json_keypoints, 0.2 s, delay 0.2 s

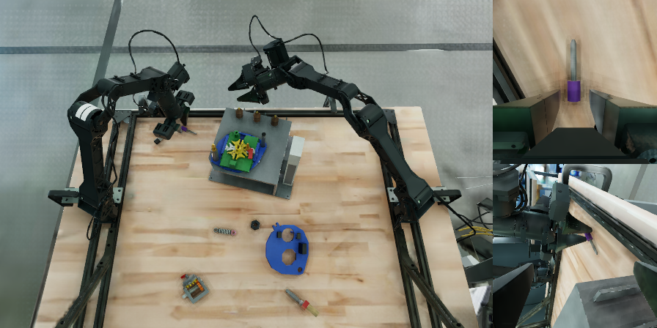R 382 62 114, -19 92 -34, 18 -31 -93, 79. L 315 253 16, -8 -17 -98, -92 40 1, 30. Camera -310 19 1023, 43 1 -90, 0 -100 -1
{"right": {"points": [404.9, -48.2, 155.0, 373.3, 77.6, 159.8, 391.6, 46.8, 67.5]}, "left": {"points": [323.9, 272.4, 134.4, 291.8, 262.4, 16.5, 337.5, 242.7, 16.3]}}

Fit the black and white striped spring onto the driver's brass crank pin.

{"right": {"points": [404.9, -48.2, 154.9, 373.4, 77.7, 159.8, 391.6, 46.6, 67.1]}, "left": {"points": [323.6, 271.9, 131.0, 293.3, 261.8, 13.0, 336.0, 243.5, 12.8]}}
